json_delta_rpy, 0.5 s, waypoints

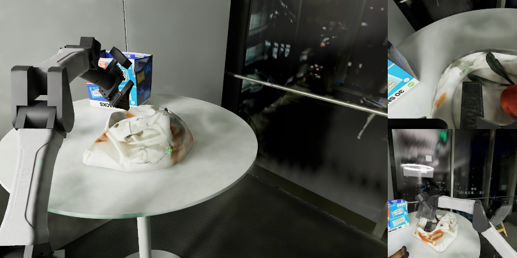R 561 209 126, 79 -24 -56, -45 -84 -28, 74. Camera -141 -349 442, 84 34 -43, 39 -92 5

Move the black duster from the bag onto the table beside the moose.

{"arm": {"position": {"x": 4.9, "y": -4.3, "z": -10.5}, "rotation": {"roll": -0.1, "pitch": 0.2, "yaw": -1.0}}}
